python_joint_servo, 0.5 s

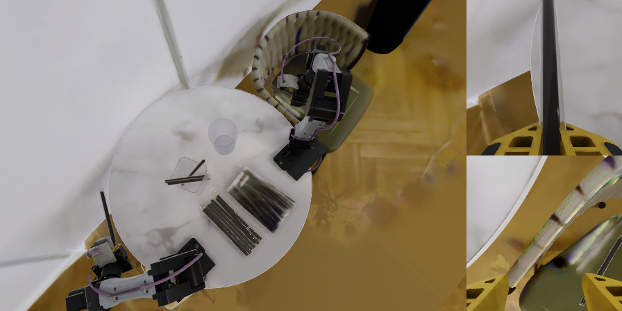R joints -55 88 47 -57 -17 -97, 157 -453 51, 18 27 -95, 66 -75 -9, 56. L joints 61 66 39 -60 43 83, 181 407 123, 63 -28 -73, -39 -92 1, 9. Camera -45 82 1112, 18 -17 -97, -70 -71 0
right.servo_j([-0.968, 1.536, 0.828, -0.990, -0.305, -1.690])
right.gripper.move(0.056)
left.servo_j([1.069, 1.146, 0.688, -1.041, 0.752, 1.442])
left.gripper.move(0.009)

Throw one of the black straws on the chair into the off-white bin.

right.servo_j([-1.163, 1.815, 0.893, -0.796, -0.325, -1.757])
left.servo_j([1.218, 1.371, 0.618, -0.814, 0.601, 1.399])
left.gripper.move(0.004)
